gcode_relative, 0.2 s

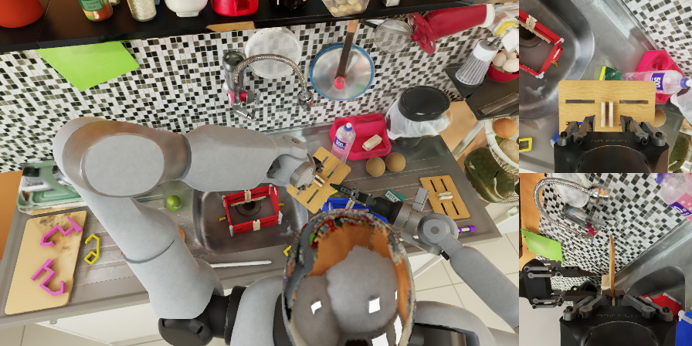R 412 -74 301, 44 89 -11, 43 -32 -84, 5. L 415 -16 327, 44 -31 -84, 66 -53 54, 39. Camera -108 80 1127, 54 7 -84, 12 -99 0

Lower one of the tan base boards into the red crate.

T1 G91 G1 X0.0 Y0.0 Z0.0 A0.0 B0.0 C0.0 S0.0
T2 G91 G1 X2.3 Y-1.7 Z-4.5 A0.0 B0.0 C0.0 S39.5
